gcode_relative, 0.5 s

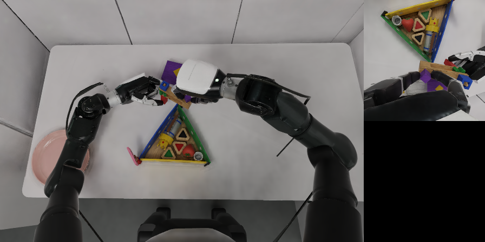R 431 -10 202, 4 12 -99, 32 94 13, 17, tips -10 134 168, -8 175 167, -14 119 104, -35 126 109, -55 129 107. L 470 68 111, -53 -83 -14, 84 -54 -2, 14, tips 2 133 172, 0 169 169, 10 120 106, 31 124 110, 49 127 105. Camera 150 -7 849, 32 2 -95, -2 -100 -3

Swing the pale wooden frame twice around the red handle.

T1 G91 G1 X48.6 Y1.4 Z0.3 A0.1 B0.0 C-0.3 S0.0
T2 G91 G1 X0.0 Y-0.2 Z0.3 A0.0 B0.0 C0.0 S0.0
